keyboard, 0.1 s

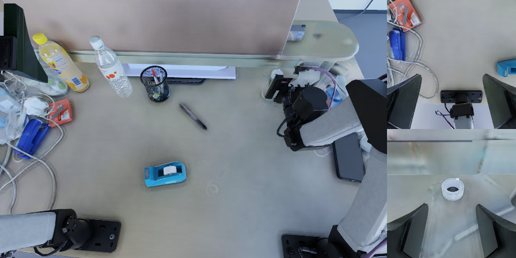R 297 503 434, 8 4 100, 100 1 -8, 69. L -337 248 245, 3 90 44, 100 -1 -6, 87. Camera 543, -3 89 45, 100 3 0

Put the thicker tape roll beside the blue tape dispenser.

R> f1 w7 x1
